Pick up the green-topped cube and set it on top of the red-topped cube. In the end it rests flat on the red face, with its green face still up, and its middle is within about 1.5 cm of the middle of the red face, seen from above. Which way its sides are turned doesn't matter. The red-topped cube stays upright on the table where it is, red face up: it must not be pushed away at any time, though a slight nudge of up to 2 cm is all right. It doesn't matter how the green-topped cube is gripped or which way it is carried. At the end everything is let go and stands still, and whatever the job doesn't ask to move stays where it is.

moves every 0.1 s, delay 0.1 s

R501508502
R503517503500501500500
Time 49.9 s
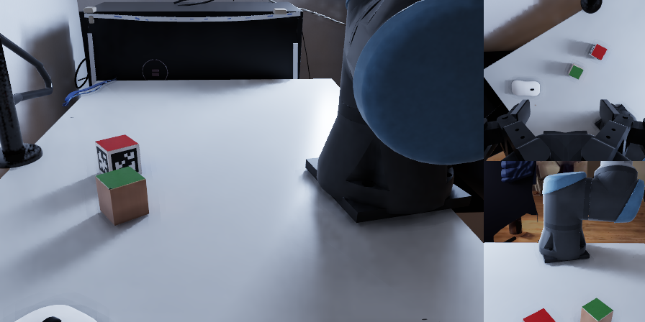C523 R463486346502600498545501589085

R506536506500506500500
R509553509500511500500
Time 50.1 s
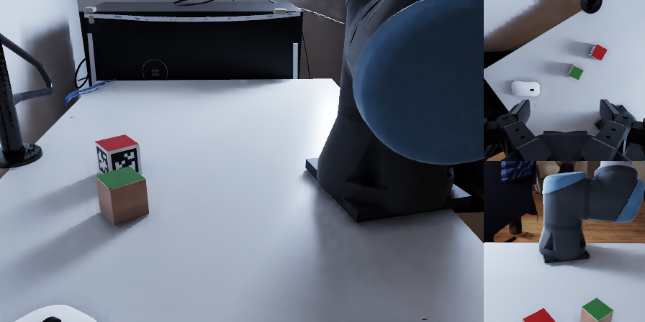C523 R463487347501600498545501589085

R511573511501520500500
R513587513501527500500
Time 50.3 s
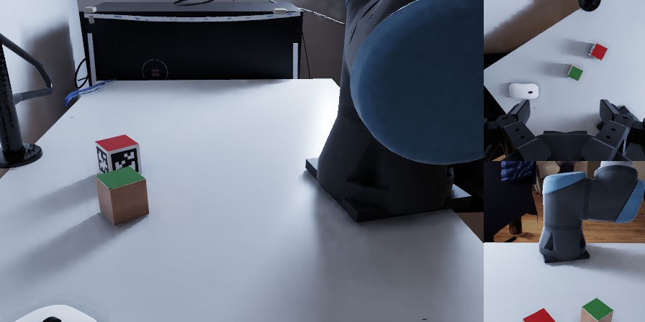C523 R464492348501600498548501588085

R513596513501532500500
R514602513501534500500
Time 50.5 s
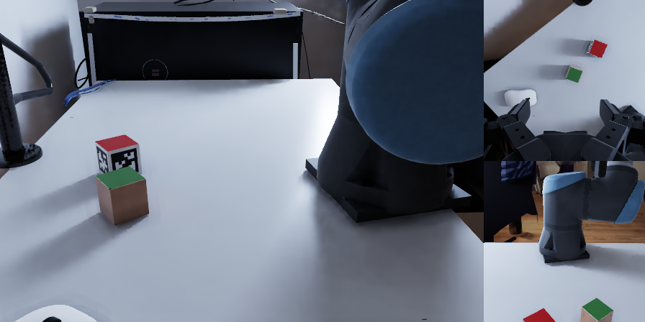C523 R465502349501600499557501582085

R513600511501529500500
R512596509501523500500
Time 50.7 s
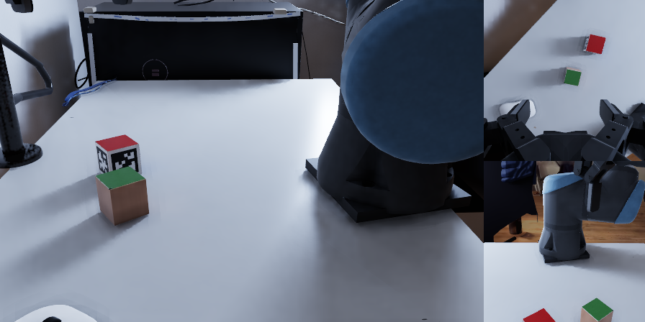C523 R466514351500600499568500574085

R510581507501515500500
R509567505501509500500
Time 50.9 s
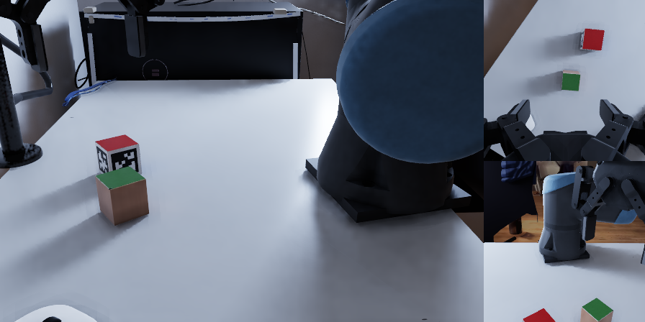C523 R467525352500600499575500566085

R507546503500505500500
R506529502
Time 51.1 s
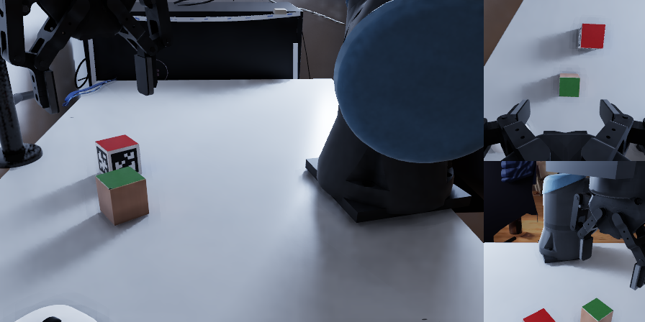C523 R468533353500600500578500563085

R504517501
R503509500
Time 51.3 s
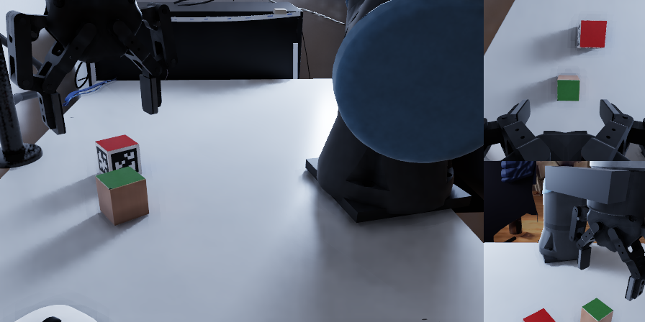C523 R468537353499600500579501562085

R503505500
R503504499
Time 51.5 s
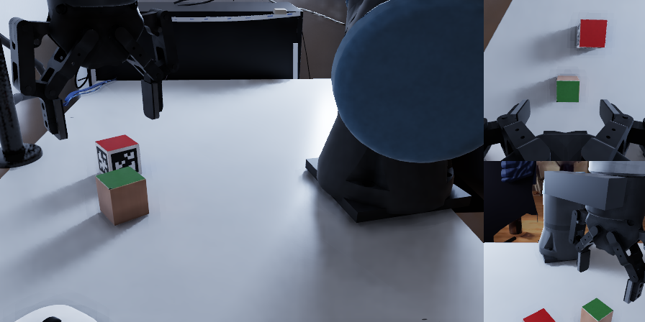C523 R468538353499600500579501562085

R502503499
R502502499
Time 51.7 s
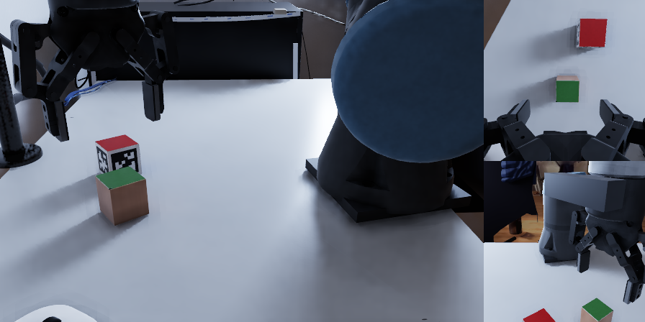C523 R468539353499600500579501561085

hold
hold
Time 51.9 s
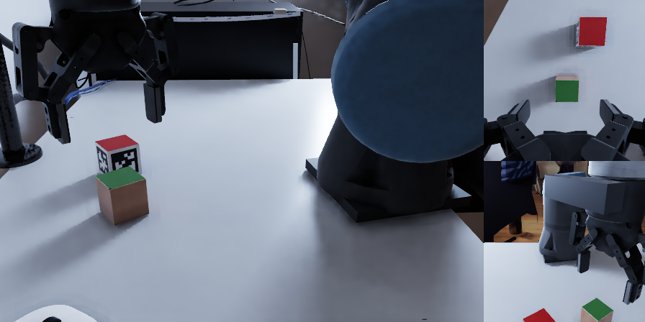C523 R469539353500600500579500561085

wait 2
R500508501
R501517502
R501533503
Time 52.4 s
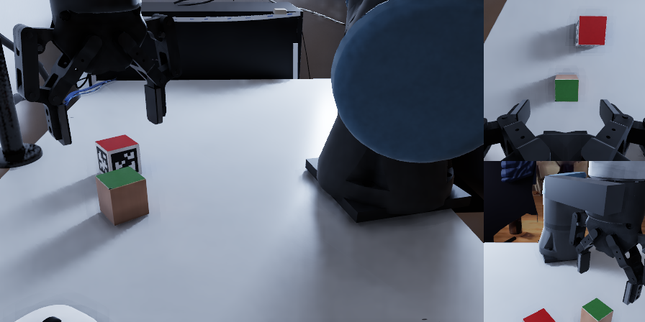C523 R469540353500600500579500561085

R501546503
R501550503
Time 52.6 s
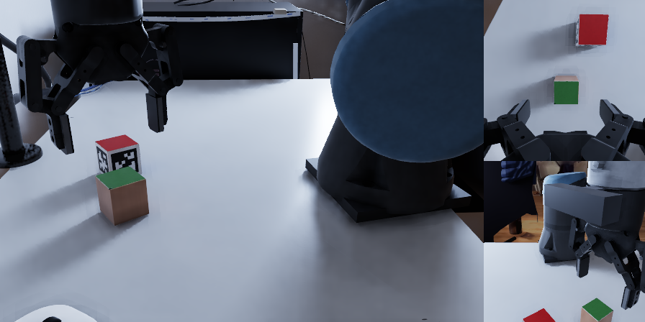C523 R469543353500600500579500561085

R501549502
R501540501
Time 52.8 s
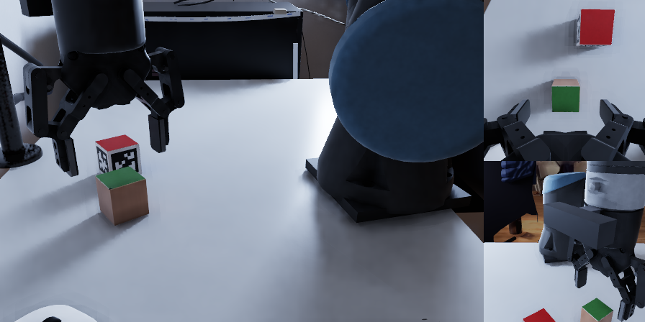C523 R469549353500600500579500561085

R501531500
R501520500500500500460
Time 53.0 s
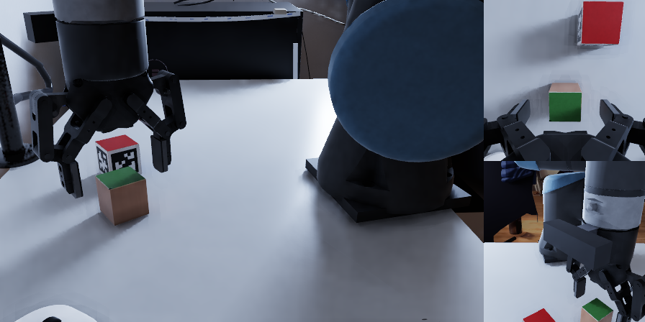C523 R469554354500600500579500561085

R500511500500500500460
R500505500500500500460
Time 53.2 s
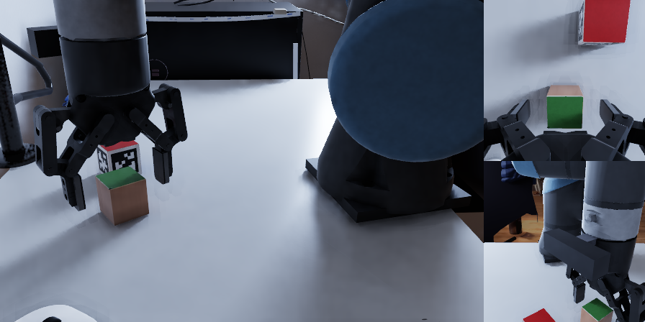C523 R469557354500600500579500561085

R500501500
R500499501500500500460
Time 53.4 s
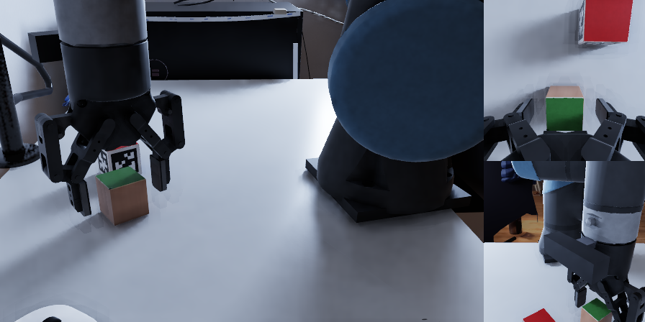C523 R469558354500600500579500561069

R500499501500500500460
R499499501500500500460
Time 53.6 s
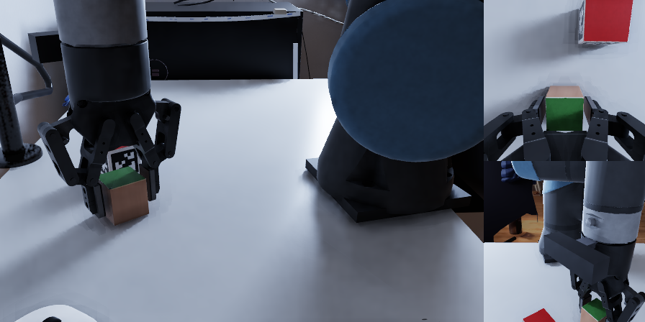C523 R469558354500600499579500561047

R499499500500500500460
R499499500500500500461
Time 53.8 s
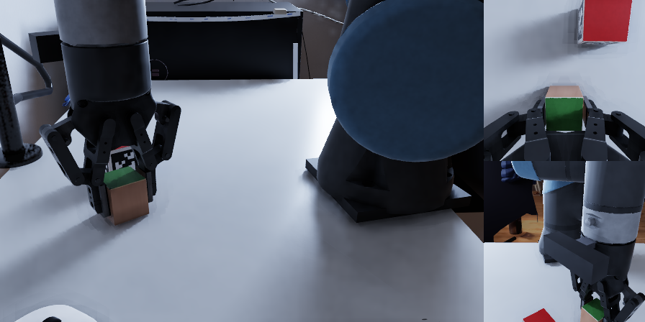C523 R470558354500600499579500561038

R499499500501500500464
R499499500501500500464
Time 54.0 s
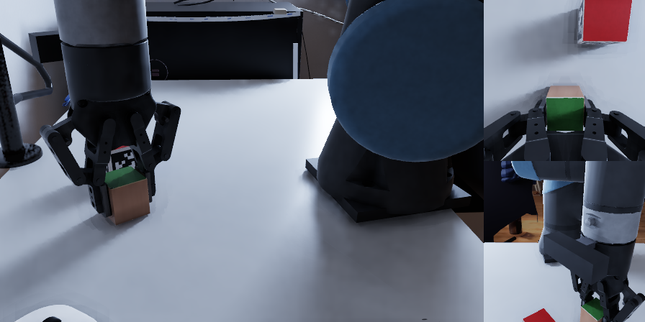C523 R470558354500600499579500561037

R499488501501500500464
R499477502
